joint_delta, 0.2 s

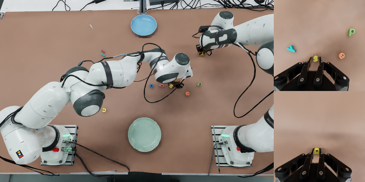R joints 16 31 -6 -117 5 148 5, 581 -417 15, 0 0 -100, 5 -100 0, 23. L joints -55 62 -15 -61 15 123 -37, 332 -182 24, 2 -5 -100, -56 -83 3, 34. Camera -50 22 1040, 32 3 -95, 0 -100 -3

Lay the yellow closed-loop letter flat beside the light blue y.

R506469497493494475505477 L534418494402494516510540
